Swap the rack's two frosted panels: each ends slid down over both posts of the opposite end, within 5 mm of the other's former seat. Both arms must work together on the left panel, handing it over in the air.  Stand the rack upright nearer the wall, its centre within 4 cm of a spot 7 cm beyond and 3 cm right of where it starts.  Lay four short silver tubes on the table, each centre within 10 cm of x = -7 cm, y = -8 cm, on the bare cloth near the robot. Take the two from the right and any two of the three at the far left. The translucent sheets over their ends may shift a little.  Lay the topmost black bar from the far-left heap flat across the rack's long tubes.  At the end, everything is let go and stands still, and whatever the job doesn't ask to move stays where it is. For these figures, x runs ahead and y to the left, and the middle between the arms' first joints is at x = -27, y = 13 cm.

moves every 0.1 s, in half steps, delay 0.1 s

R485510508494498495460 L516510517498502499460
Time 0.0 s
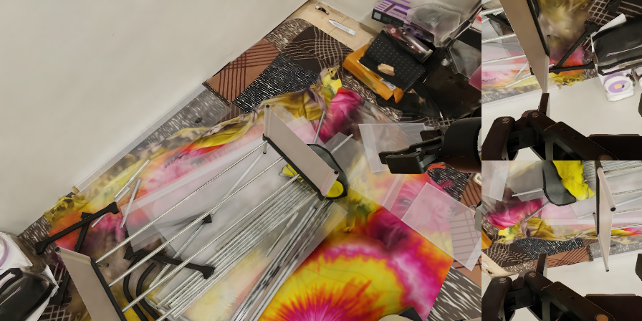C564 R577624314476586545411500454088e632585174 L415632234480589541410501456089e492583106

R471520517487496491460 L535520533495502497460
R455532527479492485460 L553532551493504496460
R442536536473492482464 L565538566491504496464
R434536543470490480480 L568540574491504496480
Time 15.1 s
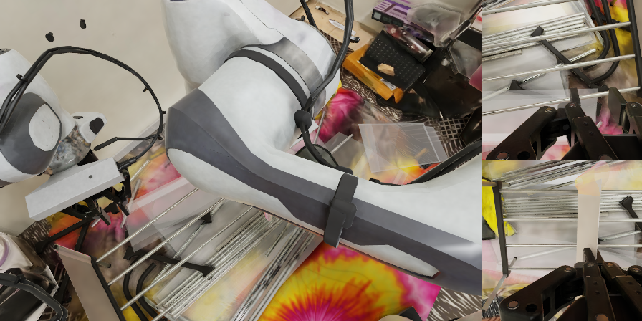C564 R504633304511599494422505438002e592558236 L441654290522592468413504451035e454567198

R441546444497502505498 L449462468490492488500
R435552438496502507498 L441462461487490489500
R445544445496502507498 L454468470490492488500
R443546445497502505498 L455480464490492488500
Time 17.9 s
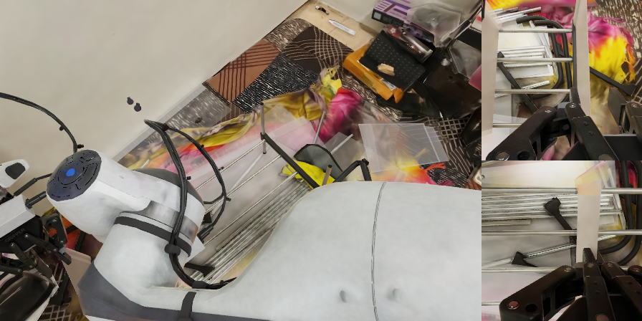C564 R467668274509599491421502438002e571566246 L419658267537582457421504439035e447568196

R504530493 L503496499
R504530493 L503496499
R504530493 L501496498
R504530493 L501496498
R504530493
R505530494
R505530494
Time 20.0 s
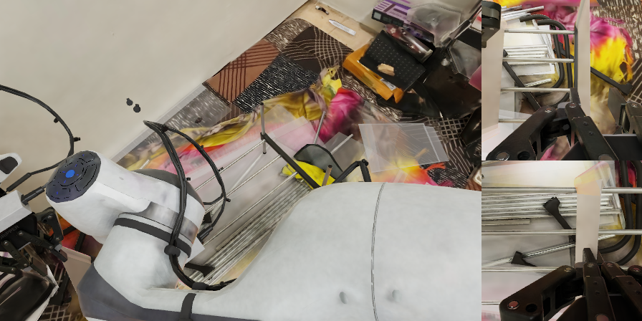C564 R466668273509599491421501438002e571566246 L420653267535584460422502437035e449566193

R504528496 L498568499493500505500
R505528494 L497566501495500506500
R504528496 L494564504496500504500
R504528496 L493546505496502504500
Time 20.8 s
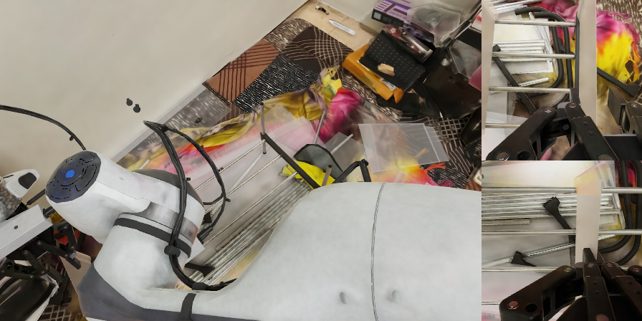C564 R466668273509599491421501438002e571566246 L421664265536584459423502436035e448566194

R506528496 L491508509496502504465
R506528496 L491508509496502504466
R506528496 L491508509496502504483
R507528495 L491508509496502504500
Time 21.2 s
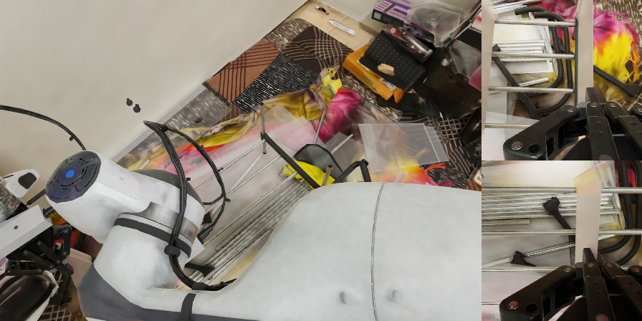C564 R466668273509599491421501438002e571566246 L421664265535584459423501436002e448566194

R507528495 L493508510496502504500
R507528495 L493486510496502504500
R507528495 L493462510
R507528495 L494432508
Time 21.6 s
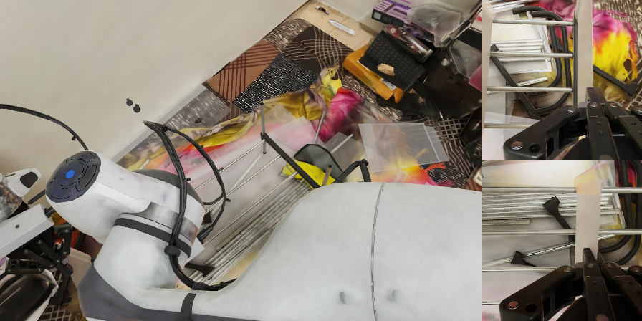C564 R466668273509599491421501438002e571566246 L421664266534584458422500437001e448566194

R507528495 L496406507
R507528495 L496388507
R507528495 L497380505
R508528493 L500378504
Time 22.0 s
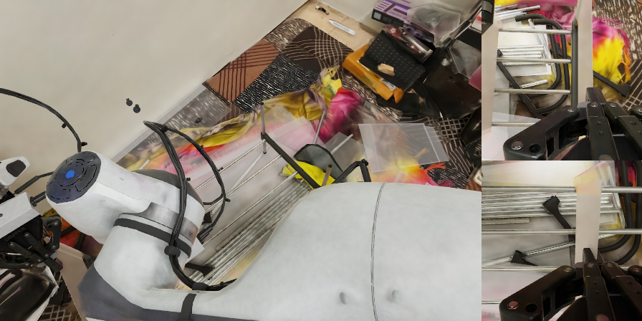C564 R466668274508599492421501438002e571566246 L420651267534584457422500437001e449566194

R508528493 L501380503
R508528493 L502382501
R508528493 L503384499
R508528493 L503396499
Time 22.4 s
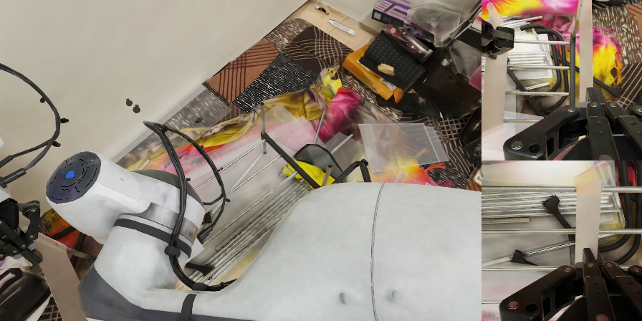C564 R466668274508599492421501438002e571566246 L420635268533584457422499437001e449566193

R508528493 L503410499
R508528493 L503440499
R508528493 L503466499
R508528493 L503484499
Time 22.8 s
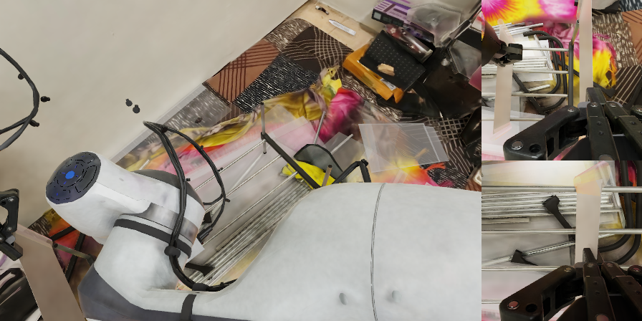C564 R466668274508599492421502438002e571566246 L420625268532585458422499437001e449566193

R508528493 L503492499
R508528493 L503492499
R508528493 L503492499
R508528493 L503492499
R508528493 L503492499
R508528493 L503492499
R508528493 L502492501
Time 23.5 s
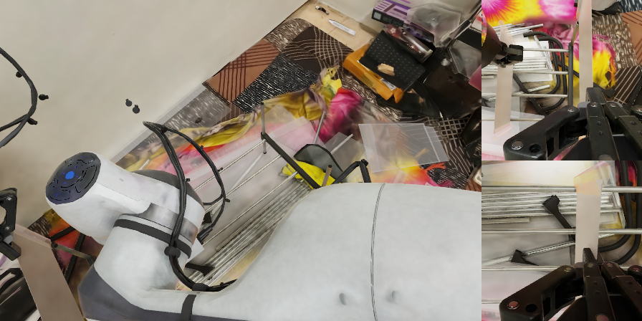C564 R466668274508599492421502438002e571566246 L420624267533584457422498437001e449566193

R508528493 L502494501
R508528493
R508528493
R508528493
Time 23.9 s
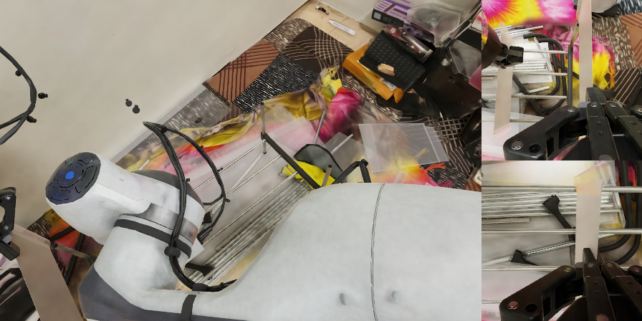C564 R466668274508599492421502438002e571566246 L420624267533584457422498437001e449566194

R508528493
R508504493 L488498483
R508480493 L476498463503500499499
R504452488 L463496444
R496422485 L457494429506502501499
R492398480 L457494416505504503499
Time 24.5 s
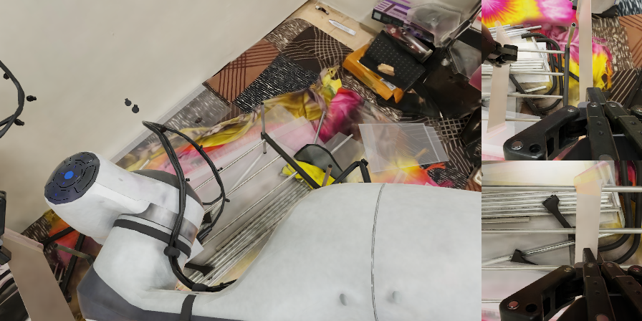C564 R465666274508599492421502438002e571566245 L416623264534584458424499436001e449565192

R486382475 L458496410505504503499
R479382470 L461498409506506505499
R475384465 L460502411506506505499
R483414471 L470506431506508505499
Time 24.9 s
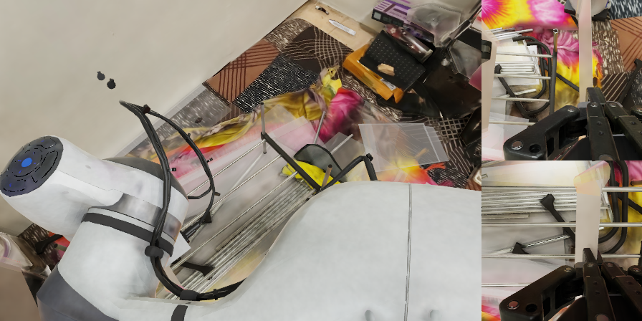C564 R462652271508599493421502438002e571565244 L409621254535584459424500435001e450563187

R480418472 L471508432506508505499
R476418472 L468508430505508507499
R471410470 L462508425505508507499
R472428475 L470508436505506507499
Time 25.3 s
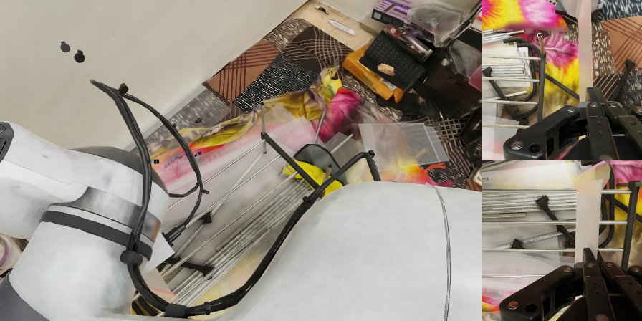C564 R459640268508599493421502438002e570566243 L405621247534585460424500435001e451561183

R459434470 L466506429506506505499
R445442466 L464506424506506505499
R439444461497500496498 L460506419505508507499
R426458452 L462506423505508507499
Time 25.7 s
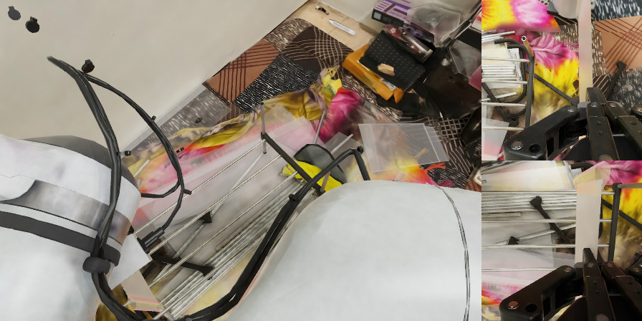C564 R453631264508599493421502439002e565569244 L399620239534586461424500435001e452560179

R416472449 L468506430505508507499
R420486453 L476508441506508505499
R424494455 L486510457504508504499
R433496460 L492510467504508506499
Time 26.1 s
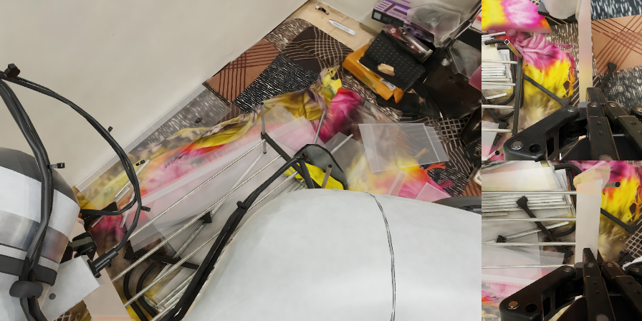C564 R443630257508599493421502439002e555576245 L395620232533586462424501435001e453559176

R444494465 L496510476502508505499
R454490468 L497510479502508505499
R462488472 L497510479502508505499
R474484480 L497510479502508505499
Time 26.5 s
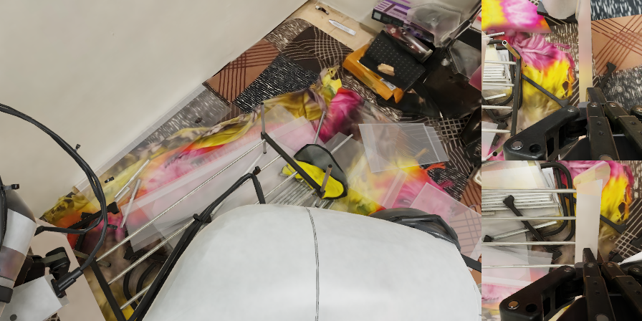C564 R435631253509599492421502439002e546583245 L395620232533586462424501435001e453559175

R483490485 L497508479502508505499
R488494487 L497508479502508505499
R491498487 L497508479504508506499
R491500487 L497508479504508506499
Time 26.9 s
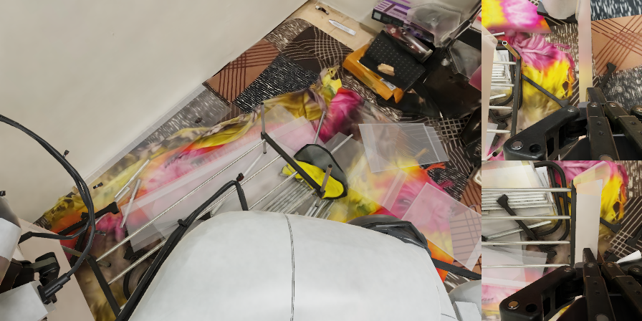C564 R433632252509599491421502439002e543587245 L395620232533586462424501435001e453559175

R492502485 L497508479502508505499
R490500484 L497508479502508505499
R493496487 L497508479502508505499
R492492489 L497508479502508505499
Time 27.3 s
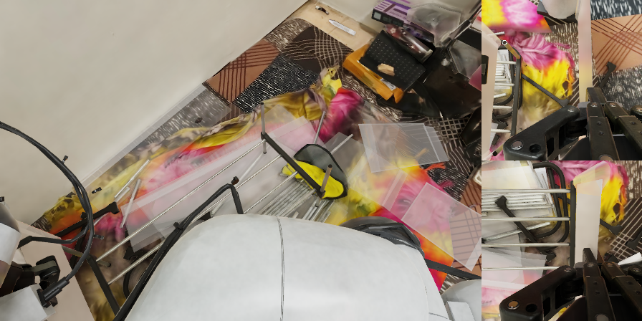C564 R432635251510599491421502439002e542588244 L395620232533587462424501435001e454559175

R493488492 L497508479502508505499
R495486493 L497508479502508505499
R495486493 L501508480502506505499
R495486493 L505506485
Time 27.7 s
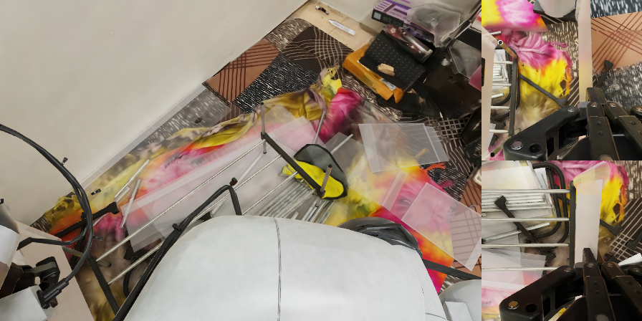C564 R432635251510599491421502439002e542588244 L394620230531587462422500437001e454559174

R495486493 L504506491
R495486493 L503506495
R495486493 L501506498
R495486493 L498506499
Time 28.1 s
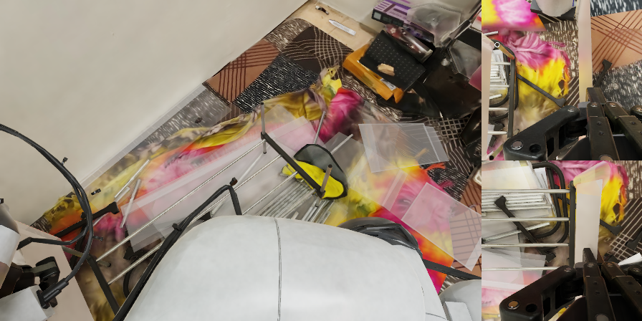C564 R432634251510599491421502439002e542588244 L395620229530588463422500437001e456558172

R495488493 L498506499
R496492494 L498504499
R498494495 L498504499
R500494496
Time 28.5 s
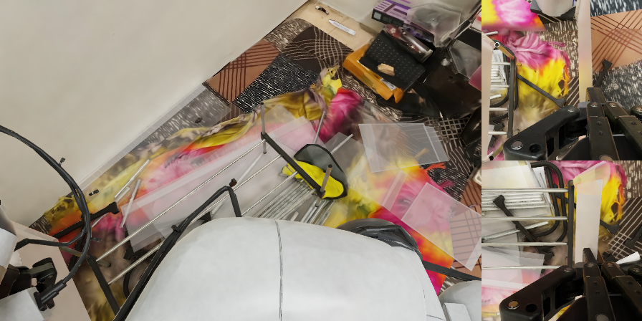C564 R431634250509599491421502439002e542588244 L395621229530588462422500437001e456558172

R500494496
R500492496
R500492496
R500492496
R500492496
R500492496
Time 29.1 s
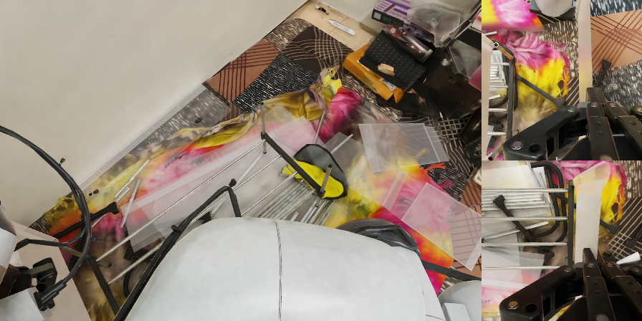C564 R431634250509599491421502439002e542588244 L395621229529588462422499438001e456558172

R500494496
R500494496
R501496498
hold
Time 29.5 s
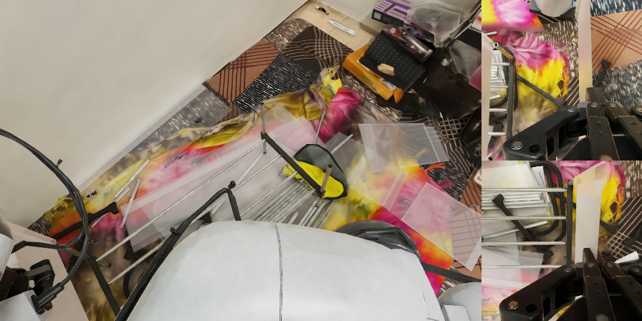C564 R431633250508599492421502439002e542588243 L394621229529588462422499438002e456558172

hold
R504500502
R504500500
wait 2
R504500497
R504502496500500500498
R504502493
R504502491500500504498
R504502491e522474500
R506502492
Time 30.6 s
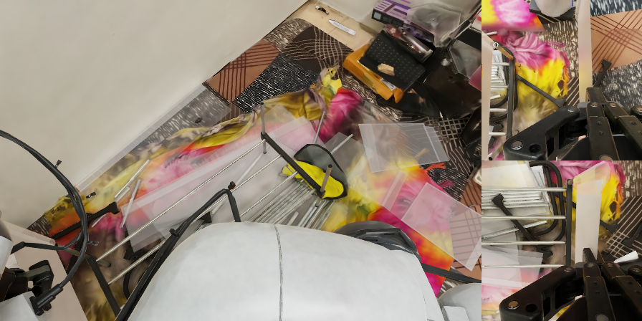C564 R430633249507599492421501439002e542588243 L394621229529588462422499438002e456558172

R510498494
R512496495
R512494495
R512496495
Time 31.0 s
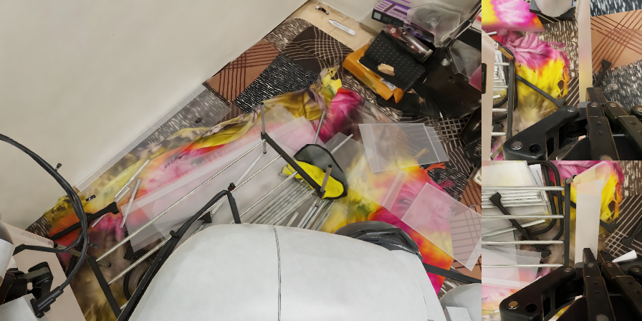C564 R430634249507599492421501438002e542587243 L394621229529588462422499438002e456558172

R511496496
R511496496
R511496496
R511496496
R511496496
R513498496
R516506495
R513516491
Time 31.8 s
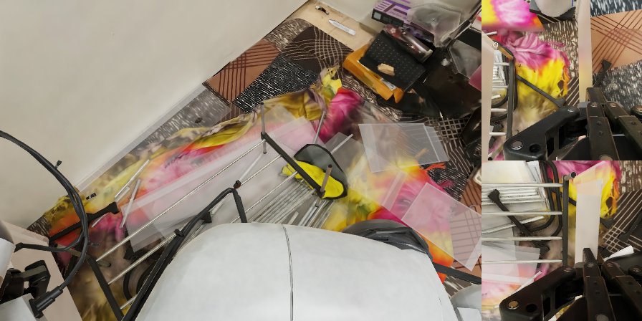C564 R430631250504600494421500439002e544585243 L394621229529588462422499438002e456558172

R510522489496498494498
R507524490496498496498
R505524489496500496498
R504524491496500496498
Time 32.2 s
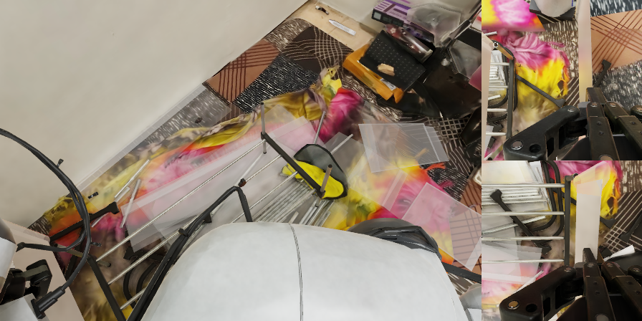C564 R431631250505600494421500439002e545584243 L394621229530588462422499438002e456558172

R505522489496500496498
R505520489496498496498
R505520489496498496498
R505520489496498496498
R504520491496498496498
R504520491496498496498
R504518491496498496498
R504516493
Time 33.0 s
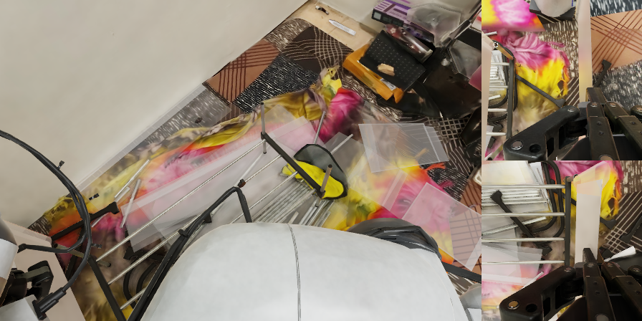C564 R431631249505600494421500439002e545584243 L394621229530588462422499438002e456558172

R504516493
R504516493
R504516493
R504514493
R504514493
R501512494
R501510494
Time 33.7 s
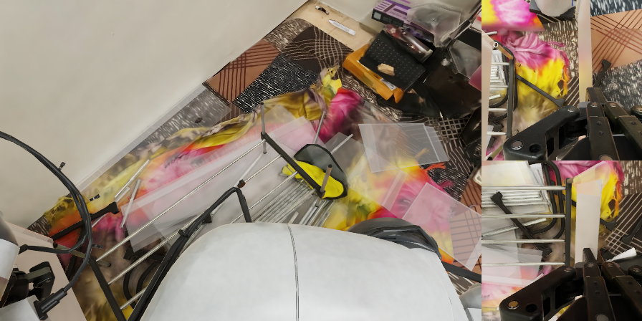C564 R431632249506600493421501439002e545584243 L394621229529588462422499438002e456558172

R501510494
R501514494
R502518492
R502518492
R501514494
R500510496
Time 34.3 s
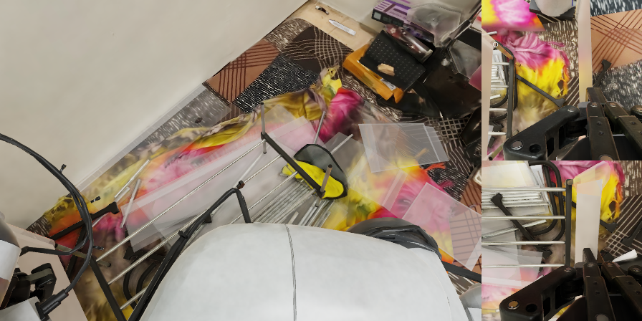C564 R432633249507600493421501439002e545584243 L394621229529588462422499438002e456558172

R500508496
R500506496
R500506496
R500508496
R500508496
R500508496
R500506496
R500506496
R499506497
R499506497
R499506497
R499506497
R499504497
R499504497
R501504498
R501504498
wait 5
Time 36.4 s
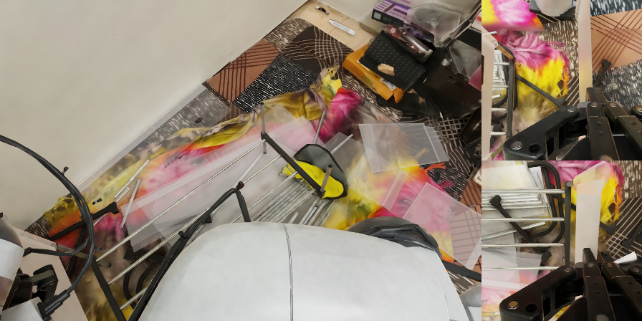C564 R432634248507599492421500439002e545584243 L394621229529588462422499438002e456558172

hold
R500504500
R500508500
R500506500
R502504501
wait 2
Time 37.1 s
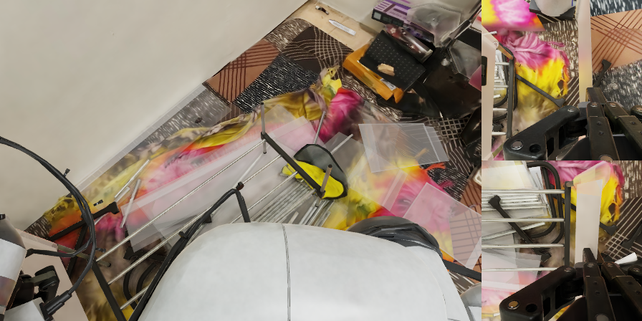C564 R432635248507599492421500439002e545584244 L394621229529588462422499438002e456558172

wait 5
R499504502
R499508502
R499508502
R500506500
